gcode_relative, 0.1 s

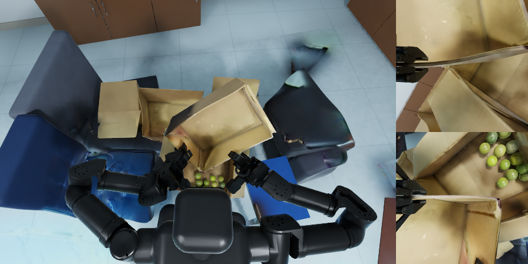R 374 -157 361, 64 35 -69, 35 66 66, 7. L 421 81 374, 86 -21 -47, -2 89 -45, 13. Camera 23 6 1370, 43 0 -90, -1 -100 0

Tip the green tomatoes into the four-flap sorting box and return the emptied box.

T1 G91 G1 X-0.9 Y9.3 Z5.8 A0.2 B4.1 C0.8 S0.0
T2 G91 G1 X-3.8 Y9.5 Z3.4 A0.1 B3.9 C0.8 S0.0
